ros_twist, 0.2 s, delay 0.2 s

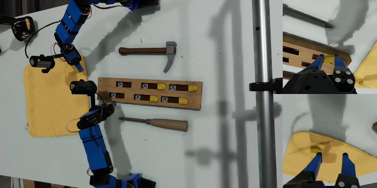R 244 -106 66, 37 31 -88, -64 77 0, 37. L 103 40 70, 9 -26 -96, 95 31 0, 25. Camera -273 -21 699, 38 2 -93, -92 -3 -38

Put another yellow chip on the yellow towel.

right_twist: {linear: {x: -0.149, y: 0.011, z: 0.021}, angular: {x: -0.08, y: 0.11, z: 0.35}}
right_gripper: {position: 0.038}
left_twist: {linear: {x: 0.121, y: 0.068, z: -0.001}, angular: {x: -0.03, y: -0.01, z: 0.47}}
left_gripper: {position: 0.000}
